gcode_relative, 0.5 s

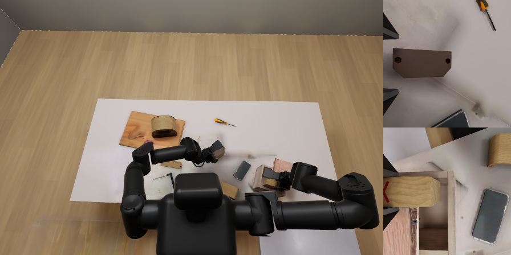R 162 -471 194, -2 1 -100, 95 -32 -2, 38. L 358 -114 114, 27 -42 -87, -83 -55 1, 65. Camera 6 3 1375, 40 2 -92, 1 -100 -2

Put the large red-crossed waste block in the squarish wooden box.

T1 G91 G1 X-0.6 Y0.1 Z-20.9 A0.1 B0.1 C0.0 S23.0
T2 G91 G1 X0.0 Y0.0 Z0.0 A0.0 B0.0 C0.0 S63.9
